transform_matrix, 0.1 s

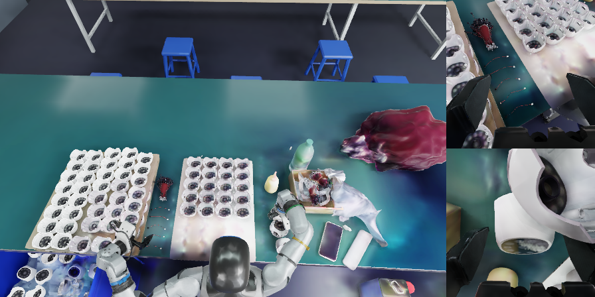R 307 -215 48, 4 -3 -100, -38 92 -4, 81. L 164 347 210, 72 -39 -58, -46 -89 4, 82. Camera -121 16 1184, 57 3 -82, 4 -100 -1
right matrix: -0.923 -0.383 0.037 0.307 -0.384 0.923 -0.029 -0.215 -0.022 -0.041 -0.999 0.048; gripper: 0.081
left matrix: 0.529 -0.457 0.715 0.164 -0.235 -0.889 -0.394 0.347 0.816 0.040 -0.577 0.210; gripper: 0.082

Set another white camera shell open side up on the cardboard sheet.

right matrix: -0.924 -0.381 0.033 0.307 -0.382 0.924 -0.023 -0.215 -0.022 -0.034 -0.999 0.047; gripper: 0.047
left matrix: 0.528 -0.457 0.715 0.164 -0.235 -0.888 -0.394 0.347 0.816 0.040 -0.577 0.210
